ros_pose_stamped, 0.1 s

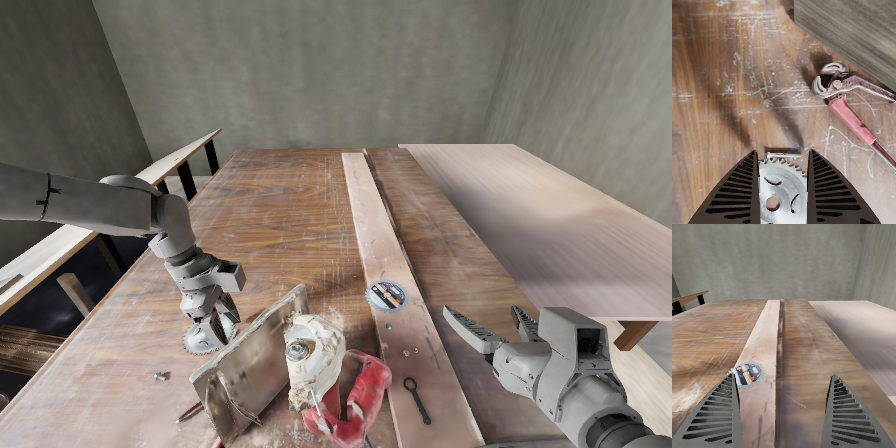R 220 -247 190, 93 3 -36, 2 -100 -3, 119. L 296 282 27, 0 -16 -99, -100 2 0, 65. Base. Camera -116 26 603, 84 0 -54, -1 -100 0
right_pose: {position: {x: 0.2197, y: -0.2471, z: 0.1898}, orientation: {x: -0.825, y: 0.001, z: -0.565, w: 0.018}}
right_gripper: {position: 0.1191}
left_pose: {position: {x: 0.2965, y: 0.2820, z: 0.0265}, orientation: {x: 0.698, y: -0.711, z: 0.058, w: 0.058}}
left_gripper: {position: 0.0649}
base: {forward: 0.0000, left: 0.0000, turn_left: 0.000}

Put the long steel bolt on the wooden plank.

right_pose: {position: {x: 0.2196, y: -0.2471, z: 0.1900}, orientation: {x: -0.825, y: 0.001, z: -0.565, w: 0.018}}
left_pose: {position: {x: 0.2958, y: 0.2817, z: 0.0223}, orientation: {x: 0.698, y: -0.711, z: 0.058, w: 0.058}}
left_gripper: {position: 0.0655}
base: {forward: -0.0003, left: 0.0003, turn_left: 0.000}
